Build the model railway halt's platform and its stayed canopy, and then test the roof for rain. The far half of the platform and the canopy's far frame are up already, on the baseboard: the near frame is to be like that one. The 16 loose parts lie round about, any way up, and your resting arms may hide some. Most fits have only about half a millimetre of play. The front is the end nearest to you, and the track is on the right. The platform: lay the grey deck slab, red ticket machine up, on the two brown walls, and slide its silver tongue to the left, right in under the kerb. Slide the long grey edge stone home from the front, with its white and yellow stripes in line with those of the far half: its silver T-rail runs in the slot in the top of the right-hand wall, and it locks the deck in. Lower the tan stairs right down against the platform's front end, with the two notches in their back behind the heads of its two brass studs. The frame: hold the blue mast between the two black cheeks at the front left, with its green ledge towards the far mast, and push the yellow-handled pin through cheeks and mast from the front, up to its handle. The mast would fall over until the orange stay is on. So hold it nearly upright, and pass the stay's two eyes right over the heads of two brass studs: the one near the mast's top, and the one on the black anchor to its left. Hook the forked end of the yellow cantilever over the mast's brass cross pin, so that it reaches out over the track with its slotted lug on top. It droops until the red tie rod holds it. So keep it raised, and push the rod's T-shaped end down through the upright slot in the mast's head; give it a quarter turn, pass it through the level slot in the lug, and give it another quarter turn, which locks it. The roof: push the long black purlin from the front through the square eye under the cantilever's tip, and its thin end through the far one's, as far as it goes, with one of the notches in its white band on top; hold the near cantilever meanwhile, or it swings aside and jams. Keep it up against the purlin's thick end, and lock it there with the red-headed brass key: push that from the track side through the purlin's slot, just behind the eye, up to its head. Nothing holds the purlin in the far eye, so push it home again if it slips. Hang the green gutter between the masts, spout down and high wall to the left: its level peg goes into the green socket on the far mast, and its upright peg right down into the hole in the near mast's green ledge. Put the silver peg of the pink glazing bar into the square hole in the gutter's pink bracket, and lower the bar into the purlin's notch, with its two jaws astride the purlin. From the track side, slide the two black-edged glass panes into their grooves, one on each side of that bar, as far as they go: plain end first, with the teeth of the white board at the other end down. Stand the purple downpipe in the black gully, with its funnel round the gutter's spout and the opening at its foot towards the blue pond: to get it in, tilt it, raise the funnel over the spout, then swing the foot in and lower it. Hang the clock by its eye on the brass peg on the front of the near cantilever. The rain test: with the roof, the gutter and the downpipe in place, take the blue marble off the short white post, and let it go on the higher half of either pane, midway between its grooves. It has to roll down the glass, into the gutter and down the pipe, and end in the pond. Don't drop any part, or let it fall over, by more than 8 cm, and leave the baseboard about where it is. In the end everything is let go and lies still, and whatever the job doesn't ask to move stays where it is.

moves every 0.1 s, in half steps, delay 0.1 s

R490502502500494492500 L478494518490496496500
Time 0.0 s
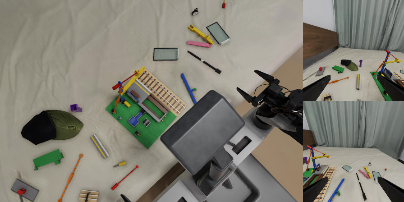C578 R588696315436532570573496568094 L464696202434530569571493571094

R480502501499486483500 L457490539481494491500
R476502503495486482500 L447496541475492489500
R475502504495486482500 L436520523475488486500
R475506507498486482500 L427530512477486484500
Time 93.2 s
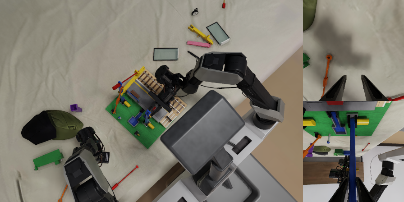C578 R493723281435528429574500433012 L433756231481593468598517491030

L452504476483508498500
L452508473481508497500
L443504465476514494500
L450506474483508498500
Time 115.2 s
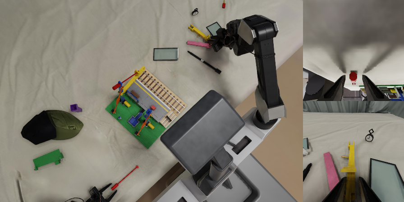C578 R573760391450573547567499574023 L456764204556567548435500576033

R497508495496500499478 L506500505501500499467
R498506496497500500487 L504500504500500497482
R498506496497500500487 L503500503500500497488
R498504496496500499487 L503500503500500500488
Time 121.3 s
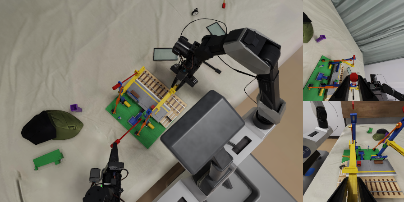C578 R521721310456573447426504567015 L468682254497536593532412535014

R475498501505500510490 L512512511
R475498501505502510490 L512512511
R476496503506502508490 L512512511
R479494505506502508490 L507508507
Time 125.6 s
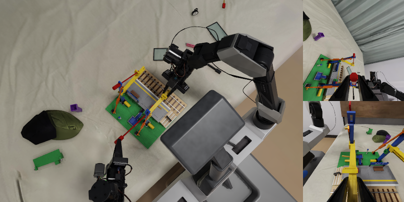C578 R512723305454574450425499567015 L470684256497536593532412535014

R501512501
R501508501
R501504501
hold
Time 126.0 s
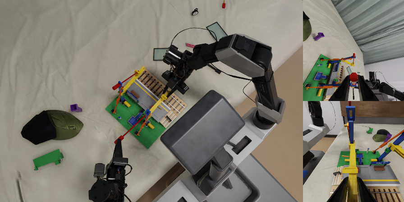C578 R512724305455574450425499567015 L470684256497536593532412535014

hold
hold
R500502500503502497490 L503504503
R501504499505500494490 L506506505
R501496496508500494490 L507510507
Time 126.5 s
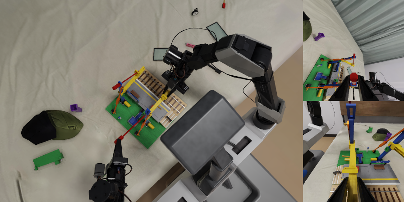C578 R512725305455575452426499567015 L470685257497536593532412535014

R501488496508500491490 L507510507500502497490
R505488497508500491490 L506508505
R507488498509500490490 L505508507501500499490
R507488498509500487490 L506508508
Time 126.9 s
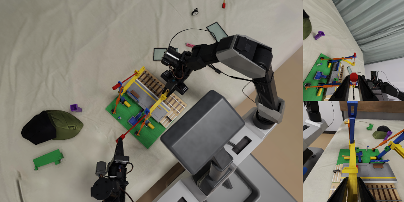C578 R512723305459580456426498567015 L471686258497536593531412535014

R507492498505500491490 L506508505
R505496497 L506504503
R505500497
R504500498
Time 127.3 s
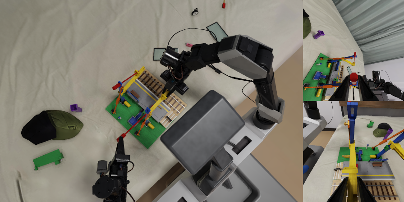C578 R512722305461582458426498567015 L471687258497536593531412535014

R504500498
R504500498
R504500498
hold
hold
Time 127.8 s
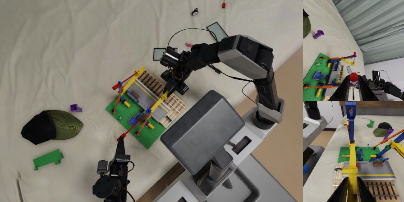C578 R512722305461582458426499567015 L472687258497536593531412535014

hold
L502500504
L506502508501500499490
L508502512
L509504514
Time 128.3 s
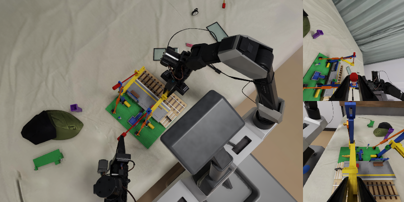C578 R512722305462582458426499567015 L472687259497535594531411534014

L506502508
L503500503
hold
hold
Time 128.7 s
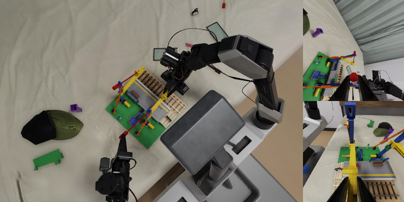C578 R512722305462582458426499567015 L473688260498536593530411535014

L502498504
L503498505
L506502505
L506504505
L503504503
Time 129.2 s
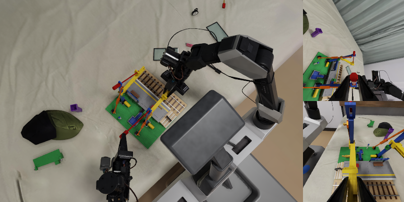C578 R512722305462582458426499567015 L474688261497535594531411534014

L501504501
hold
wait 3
L503504503
L507508507
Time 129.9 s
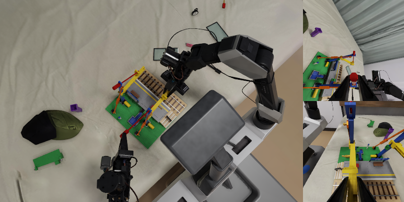C578 R512722305462582458426499567015 L474688262497535594531411534014

L509508505
L509508502
L507506501
L507506501
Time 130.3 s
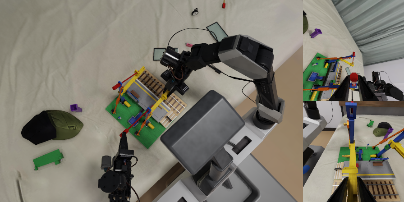C578 R512722305462583459426499567015 L474688262495534594531411534014

L507506501
L507506501
L507506501
L507506501
L507506501
L507506501
L507506501
L507506501
L507506501
L507506501
L505504497
L504502493500502500490
L504502493
L504502496
hold
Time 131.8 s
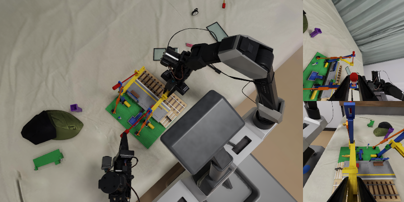C578 R513722305462583458426500567015 L474688262496534594531411533014

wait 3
L501502496
L503502494
L501500496
L500500497
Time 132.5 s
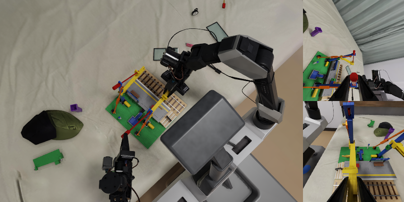C578 R513722305462582458426500567015 L475689261497535594531411534014

hold
hold
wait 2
L503500505499498501490
L506500511497496503490
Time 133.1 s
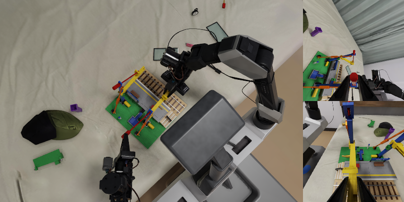C578 R513722305462582458425500567015 L475689261497535594531411534014

L511498515
L512500516497500503490
L512502516488492492490
L512504516482486481490
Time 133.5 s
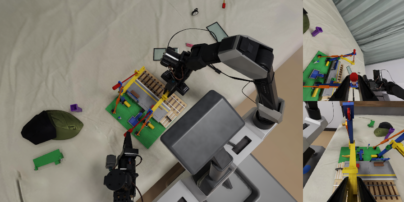C578 R513722305462582458426500567015 L477690263494539592528413539014

L512506516481484480490
L512504516482484478490
L511500518482484478490
L511500518480484477490
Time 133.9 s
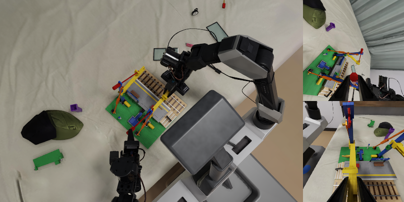C578 R513722305462582458426500567015 L479692265490553584511416554014

L511502518480484477490
L510502519482484478490
L510504519482484478490
L510504519480484477490
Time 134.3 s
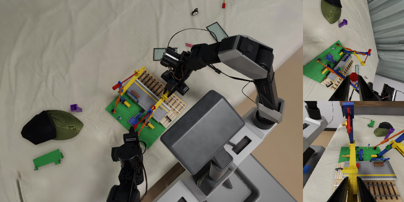C578 R513722305462582458426500567015 L481694267491568573487427567014

L511506518480484477490
L512506519480484477490
L510506519480484477490
L508508521480484477490
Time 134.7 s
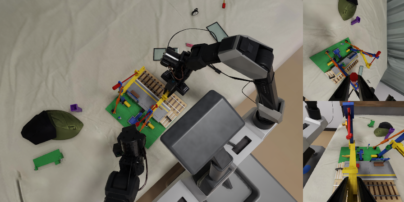C578 R513722305462582458425500567015 L483695269495579561467441574014

L507510519479482478490
L507512517478482477490
L508512518479484476490
L507510519480484477490
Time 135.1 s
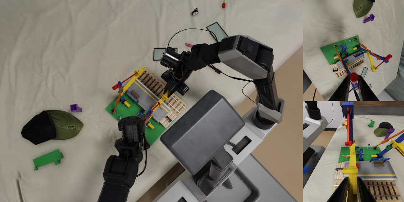C578 R513722304462582458425500567015 L486696272503587549449460576014

L505512518479482478490
L507512517478482477490
L502510513485490487490
L501510514488490486490
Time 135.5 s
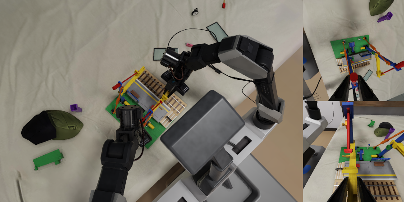C578 R513722304462582458425500567015 L488698274511592537437478575014

L504508514485484484490
L502508513488488486490
L504510514486490485490
L502508513483484482490
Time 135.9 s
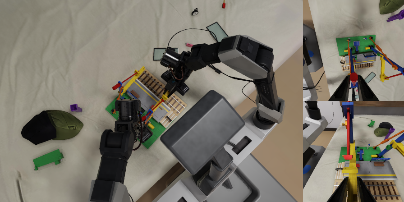C578 R513722304462582458425500567015 L489699275518594529429492570014

L502508513486488485490
L499508510495496493490
L496504507
L495500506
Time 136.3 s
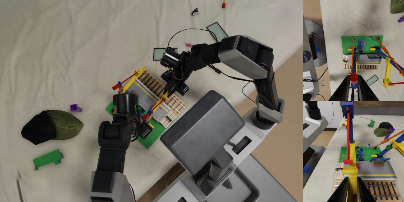C578 R513722304462582458425500567015 L490700276523594525426501567014

L493500505
L495500503
L495500503
L496500504
L497500503
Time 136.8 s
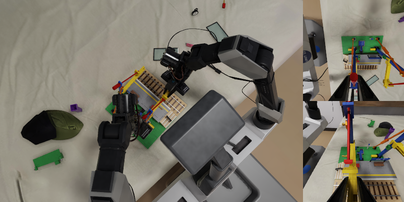C578 R513722305462582458426500567015 L489700276523594525426501567014

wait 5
L502502504
L503504511
L505504512
L506506508499500499490
L504504504
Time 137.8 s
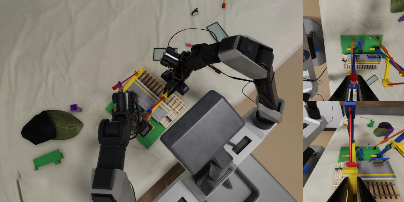C578 R513722305462583458426500567015 L490701278524594525426501567014

hold
hold
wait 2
L501498501
L504500504500502497490
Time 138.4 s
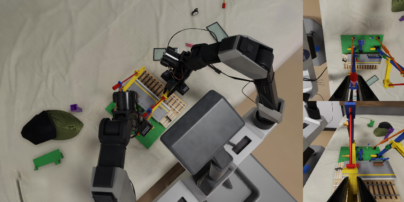C578 R513722305462583458426500567015 L490701278524594524426502567014

L505504507
L502504504
hold
L501504501
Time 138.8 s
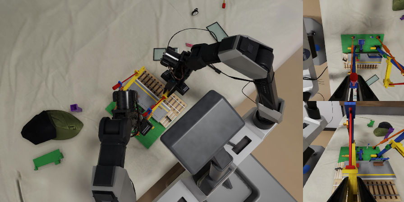C578 R513722305462583458426500567015 L490701279525594524426502567014

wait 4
L500502500
L497504500
L497506500
L500506500
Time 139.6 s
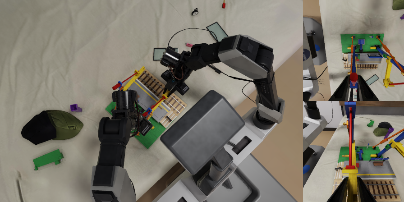C578 R513722305462583458426500567015 L490701279525594525426502567014

L500504500
hold
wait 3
L499504499
L497502497
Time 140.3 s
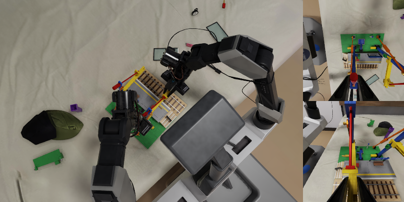C578 R513722305462583458426500567015 L490702279525593525426502567014

L497504497
L497502497
L496498496
L494496495
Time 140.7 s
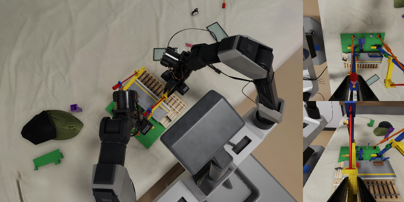C578 R513723305462583459426500567015 L491703280526593525426503567014

L494496495
L494496495
L494496495
L496496496
L496496496
L496498496
L497500497
hold
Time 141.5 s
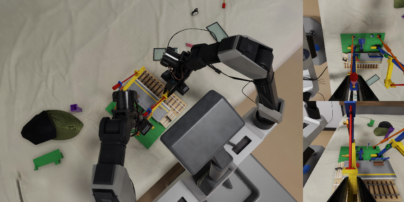C578 R513723305462583458426500567015 L490703279526593525426503568014

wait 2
L503500503499500501490
L507500507499500504490
L510500507
L516504509
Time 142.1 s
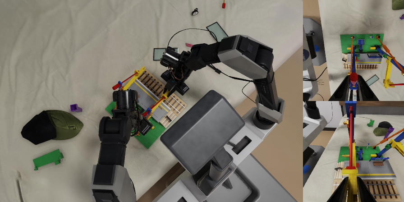C578 R513722305462583459426500567015 L490702279524594524426501567014

L519504512500500503490
L516504509
L513504506
L512504505
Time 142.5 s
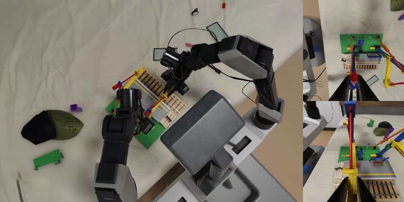C578 R513722305462583459426500567015 L491702280522595524426500567014

L510502504
L507502504
L507502504
L507500504
L506500503
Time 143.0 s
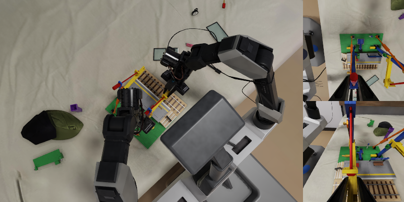C578 R513722305462583458426500567015 L492703281522594524426500567014

L504500498
L503498500
hold
hold
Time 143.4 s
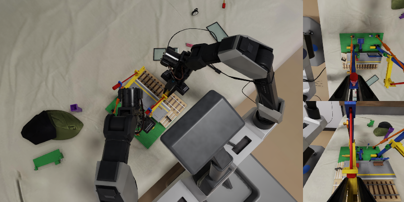C578 R513722305462583458426500567015 L492703281522594524426500567014

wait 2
L500500500510508509490
L500500500518516519490
L501498499522518523490
L501498499522518523490
L501498499522516523490
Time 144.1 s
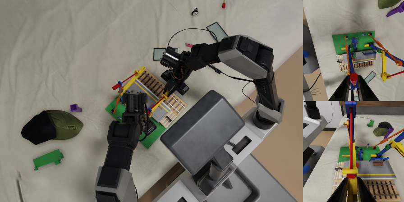C578 R513722305462583459426500567015 L492703281511593535436480574014

L501498499521516522490
L503498497521518522490
L503498497522518523490
L503498497522518523490
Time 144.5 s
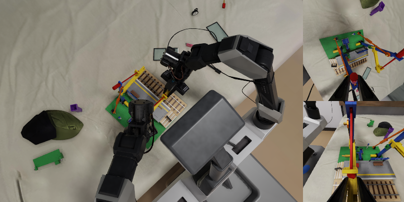C578 R513722305462583459426499567015 L492703281501587548451458576014

L501500499522518520490
L501500499522516520490
L500498497522516523490
L503498497522518523490
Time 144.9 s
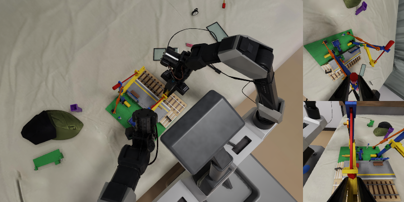C578 R513722305462583459426499567015 L492703282495580560466442574014

L503498497521516522490
L501500499521516522490
L501500499521518522490
L500500497522516520490
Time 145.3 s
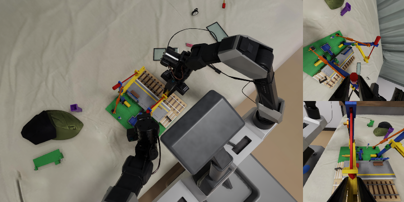C578 R513722305462583459426499567015 L492702282491567574489426566014

L500502497522516520490
L501502499521518522490
L501502499521518522490
L499504499521516522490
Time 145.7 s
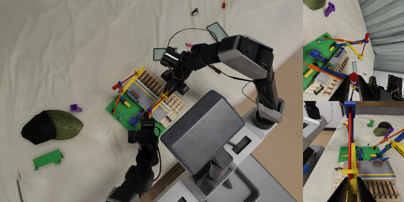C578 R513722305462583459426500567015 L492702281491553584511417554014

L500502500521516522490
L500502500521516522490
L499504499521516522490
L499506499512510511490
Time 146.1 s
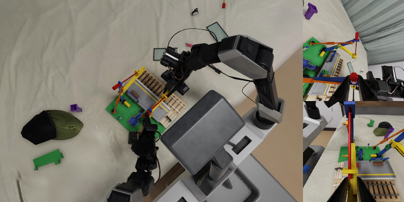C578 R513722305462583458426500567015 L492702281494538592531413538013

L499508499
hold
hold
R499506501499500501490 L501500501497500503490
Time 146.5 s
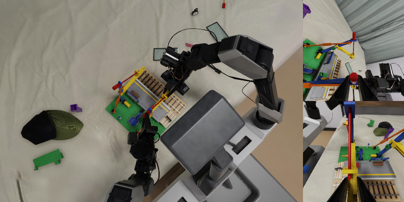C578 R513722305462583458426500567015 L492702281495537593532413536013

R500510503496500504490 L503498503495498506490
R500510503493500507490 L501498501495498506490
R500510503492500506490
R499506501
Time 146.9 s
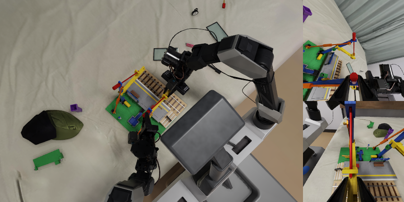C578 R513723305459580455426500567015 L492702282493539592534414539013

hold
hold
hold
R499500501503500500490
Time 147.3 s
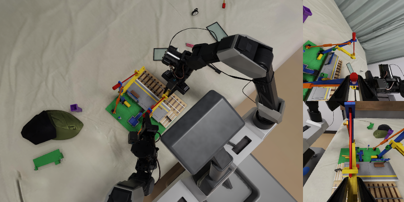C578 R513723305459579455426500567015 L492702282493539592534414539014

R499498501505500497490
hold
hold
hold
